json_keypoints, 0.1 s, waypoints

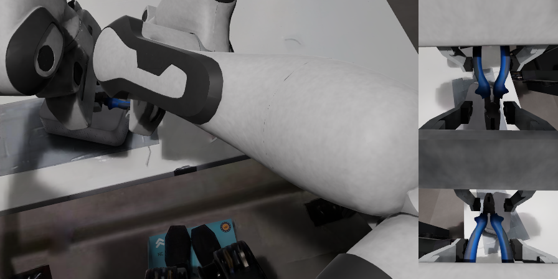R 665 44 158, 8 48 -88, 98 -18 0, 58. L 682 104 164, -5 -20 -98, -98 19 1, 42. Camera 194 9 837, 46 -10 -88, -21 -98 0
{"right": {"points": [654.9, -12.8, 262.9, 626.5, 51.2, 158.0, 703.2, 37.4, 157.7]}, "left": {"points": [687.1, 128.4, 281.2, 651.1, 110.0, 164.1, 712.1, 97.9, 163.7]}}

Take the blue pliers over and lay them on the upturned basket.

{"right": {"points": [656.0, -13.2, 263.2, 647.2, 47.2, 158.2, 684.2, 40.5, 158.0]}, "left": {"points": [681.4, 128.5, 278.5, 646.8, 113.2, 160.4, 708.7, 102.2, 160.4]}}
